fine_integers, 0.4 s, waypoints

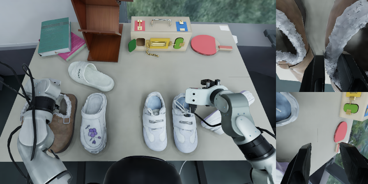R 379 -209 200, 69 11 -72, 71 11 70, 38. L 304 370 102, 3 22 -98, -12 -97 -22, 14. Camera 89 6 688, 47 3 -88, 7 -100 0
37906,-20868,20000,16441,19206,7829,3771,30433,36987,10189,-29171,1823,-290,1412

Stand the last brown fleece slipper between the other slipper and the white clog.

37916,-20856,20006,16452,19181,7819,3756,30140,37661,10129,-29097,1312,-338,0
